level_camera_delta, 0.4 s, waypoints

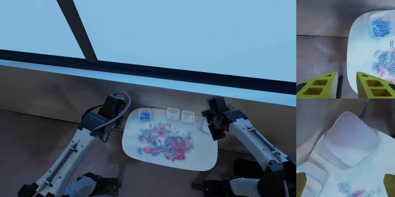R 324 808 264, 9 97 22, 32 18 -93, 93. L -145 702 262, 6 90 43, 99 0 -13, 20. Camera 898, -1 89 46, 100 1 0

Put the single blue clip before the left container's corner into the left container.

R526514511487552528501 L616603501494504502499
